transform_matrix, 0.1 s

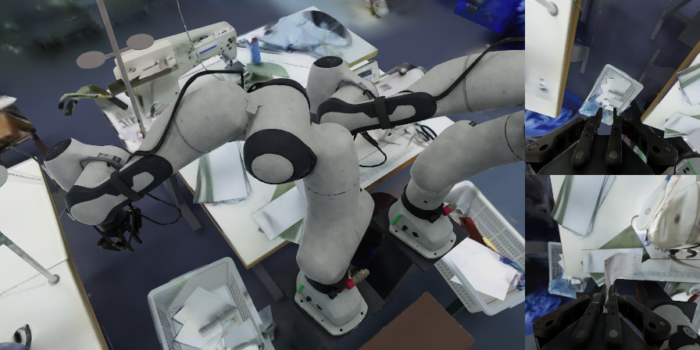R 256 58 222, -8 10 -99, 1 -99 -10, 8. L 342 603 191, -23 -10 -97, 40 -92 0, 25. Camera -240 572 1121, 49 -34 -80, -57 -82 -1
right matrix: 0.997 0.013 -0.078 0.256 0.021 -0.995 0.102 0.058 -0.077 -0.103 -0.992 0.222; gripper: 0.008
left matrix: 0.887 0.399 -0.232 0.342 0.385 -0.917 -0.105 0.603 -0.255 0.004 -0.967 0.191; gripper: 0.025

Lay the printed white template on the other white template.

right matrix: 0.995 0.012 -0.103 0.260 0.020 -0.997 0.079 0.104 -0.101 -0.081 -0.992 0.202; gripper: 0.000
left matrix: 0.887 0.400 -0.233 0.342 0.385 -0.917 -0.105 0.603 -0.255 0.004 -0.967 0.191; gripper: 0.026
